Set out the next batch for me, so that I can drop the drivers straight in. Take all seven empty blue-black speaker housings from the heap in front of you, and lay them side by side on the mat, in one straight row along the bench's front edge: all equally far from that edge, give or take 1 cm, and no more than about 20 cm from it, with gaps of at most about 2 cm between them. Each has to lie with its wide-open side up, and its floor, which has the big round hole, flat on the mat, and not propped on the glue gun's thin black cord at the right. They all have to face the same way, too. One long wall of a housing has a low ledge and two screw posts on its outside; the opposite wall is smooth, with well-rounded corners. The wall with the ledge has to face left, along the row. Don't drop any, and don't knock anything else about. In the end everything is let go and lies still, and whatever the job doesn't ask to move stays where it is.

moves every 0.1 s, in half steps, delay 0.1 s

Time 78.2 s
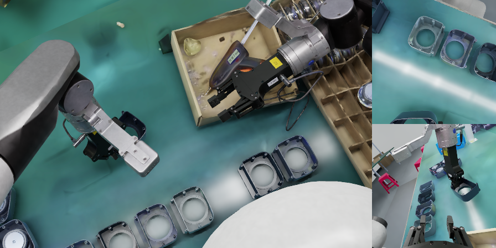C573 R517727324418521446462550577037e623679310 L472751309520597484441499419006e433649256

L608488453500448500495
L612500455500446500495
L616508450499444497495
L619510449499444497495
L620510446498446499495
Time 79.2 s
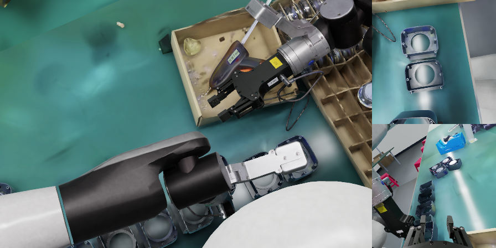C573 R517727324418521446462551577037e623679310 L524752289524597509536500407005e437672257

L541502479498484499496e528514515
L517500492
hold
hold
hold
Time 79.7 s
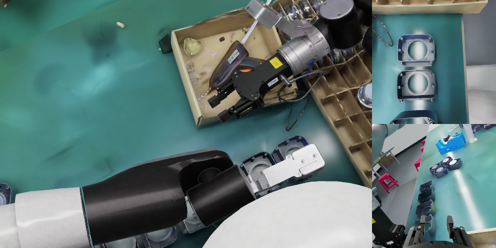C573 R517727324418521446462551577037e622678311 L531752286523597511545499411005e441676260

hold
hold
hold
L500510500505504503496
L498520499510508507496
L499530493507508508496e514476518
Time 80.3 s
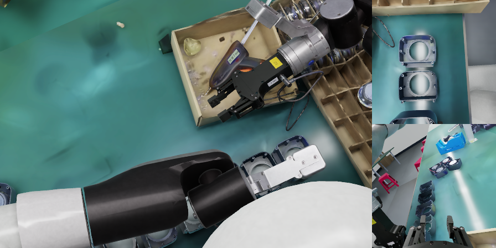C573 R517727324418521446462550577037e622678311 L531754287522597513543503410005e442676260

L498532495506506507496e517468521
L493530501504504506496
L496528500
L498524499e510476511
L499520497e513468515
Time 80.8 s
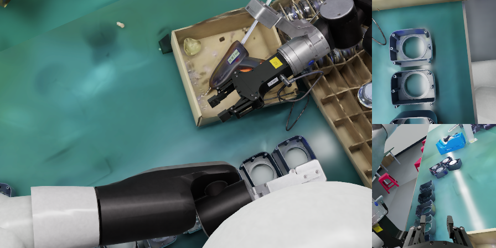C573 R517727324418521446462550577037e622678311 L530760286519597516540508409005e445674263

L494510504
L496508500
L497504501
Le505488504
Le505488504
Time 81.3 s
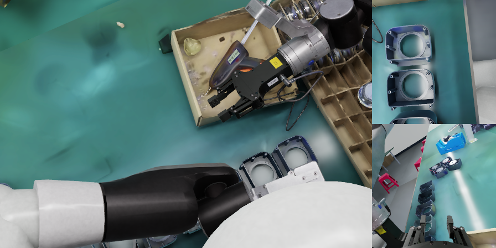C573 R517727324418521446462550577037e622678311 L531763286519597516540507409005e446670265

hold
hold
hold
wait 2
L500500500500500500517
L500500500500500500517
